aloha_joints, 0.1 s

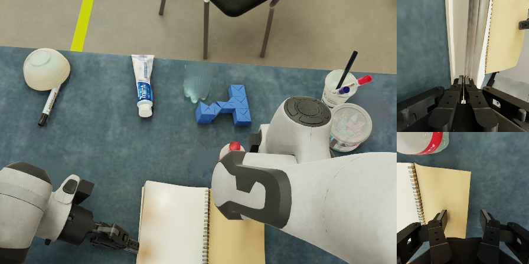R joints 17 -8 -7 -165 11 147 -46, 293 -180 85, -20 8 -98, 3 -100 -9, 50. L joints 10 23 -8 -159 -75 122 40, 223 77 25, -21 -86 -47, 0 -48 88, 1. Camera 48 -63 1008, 41 2 -91, 4 -100 0
[0.169, 0.406, -0.138, -2.777, -1.310, 2.122, 0.706, 0.02, 0.293, -0.138, -0.120, -2.887, 0.184, 2.561, -0.805, 0.58]

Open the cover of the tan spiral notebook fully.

[0.164, 0.455, -0.138, -2.746, -1.315, 2.137, 0.712, 0.00, 0.289, 0.001, -0.112, -2.877, 0.099, 2.672, -0.708, 0.59]
